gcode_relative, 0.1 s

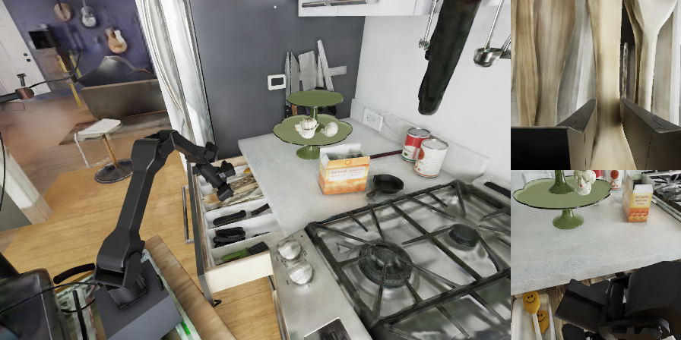R 453 244 -92, 44 -14 -89, -32 -95 -1, 17. Camera 46 -485 544, 51 67 -54, 76 -65 -9

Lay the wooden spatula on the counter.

G91 G1 X-0.2 Y0.8 Z6.0 A0.6 B1.4 C-0.1 S0.0
